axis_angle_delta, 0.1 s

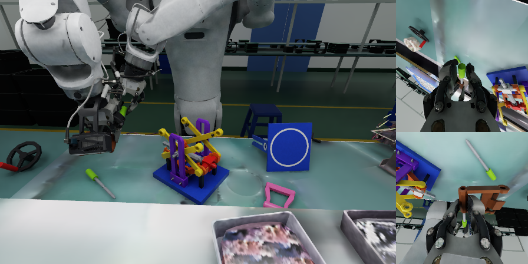R 427 -204 139, -26 3 -96, 9 -99 -5, 18. L 293 -217 165, 6 -42 -90, -20 88 -43, 17. Camera 844 18 394, -87 0 -49, 0 100 0

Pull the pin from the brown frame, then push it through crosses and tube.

right position: -0.2 0.0 0.0; rotation: -0.55 -0.11 -0.83 0.2; gripper: 0.0
left position: -1.7 -0.2 0.6; rotation: -0.39 -0.59 -0.71 0.4; gripper: 0.0
